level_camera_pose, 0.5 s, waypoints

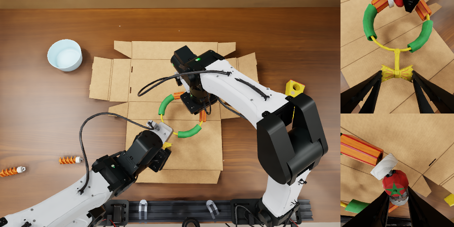R 98 718 255, 12 99 0, 85 -11 51, 32. L -30 725 131, 39 80 46, 82 -7 -57, 61. Camera 788, 0 95 30, 100 0 0
R525679314512599500585489551032 L492681283539580546582493443061

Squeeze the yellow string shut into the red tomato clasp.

R523680316514599500584488554021 L492681283542579544577495436050
